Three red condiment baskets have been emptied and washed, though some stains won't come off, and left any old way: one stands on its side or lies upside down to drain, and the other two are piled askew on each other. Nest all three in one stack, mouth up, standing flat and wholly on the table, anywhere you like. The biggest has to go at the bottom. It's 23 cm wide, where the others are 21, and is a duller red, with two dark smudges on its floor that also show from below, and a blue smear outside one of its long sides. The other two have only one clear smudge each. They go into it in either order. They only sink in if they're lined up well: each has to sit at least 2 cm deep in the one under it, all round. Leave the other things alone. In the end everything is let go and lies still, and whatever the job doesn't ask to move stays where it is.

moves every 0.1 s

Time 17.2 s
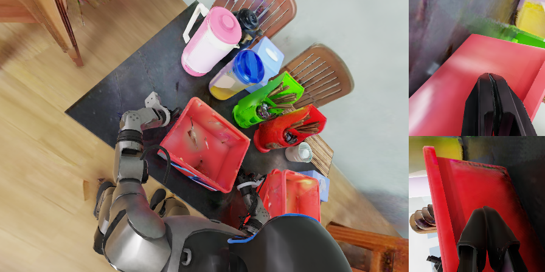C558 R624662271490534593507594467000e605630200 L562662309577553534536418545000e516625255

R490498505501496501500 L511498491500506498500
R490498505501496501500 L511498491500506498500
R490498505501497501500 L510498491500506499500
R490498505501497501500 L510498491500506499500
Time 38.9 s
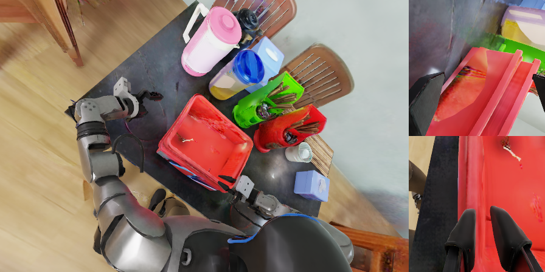C558 R593646253439565545550488586014e628577211 L537653311579548538535414537081e502621256

R504492495
R507482493
R513475487499500500540
R518474481497499499540
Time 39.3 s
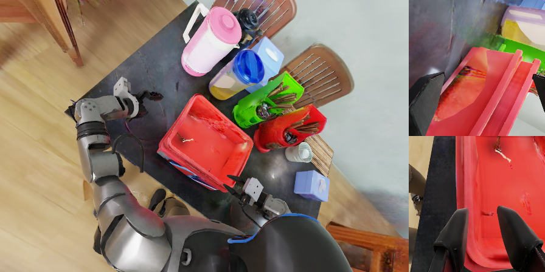C558 R597640250440564548554488584037e628579196 L537653311579548538535414537081e502621256

R527477477498497498540
R535481475499496498535
R539484476501497498523
R539486477502498499509
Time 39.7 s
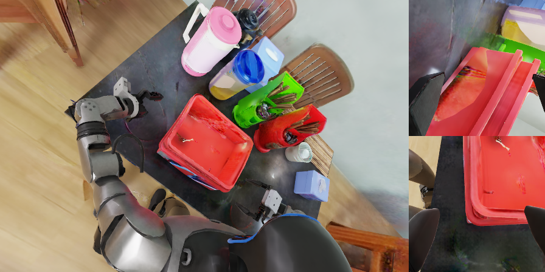C558 R609634241439565545552489585081e623582182 L537653311579548538535414537081e502621256

R529489483
R520492490
R510494497
R505495500
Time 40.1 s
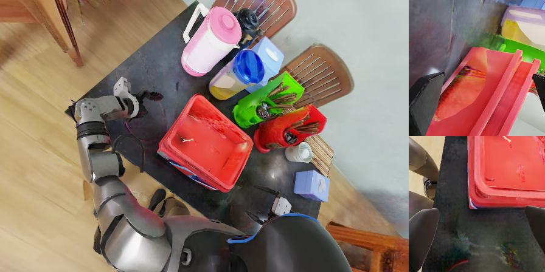C558 R614632237438565544550489586081e622583180 L537653311579548538535414537081e502621256

R502496501
R501496502
R501496503
R501496503
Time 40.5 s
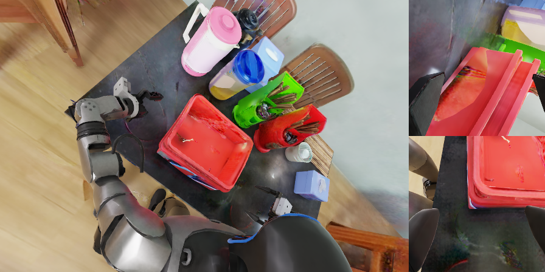C558 R614632237438565545550489586081e622583180 L537653311579548538535414537081e502621256

R501496502
R501498501
hold
hold
